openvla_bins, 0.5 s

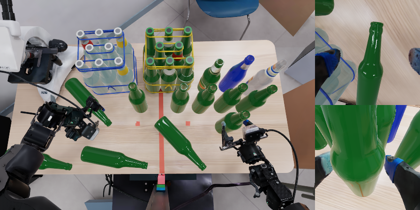R 274 62 736, -23 -75 62, 96 -26 4, 66. L -235 56 773, 38 14 91, -59 79 13, 91. Camera 873, -2 -25 -97

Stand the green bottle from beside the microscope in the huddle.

128 128 128 128 128 128 67 126 126 141 130 110 142 255
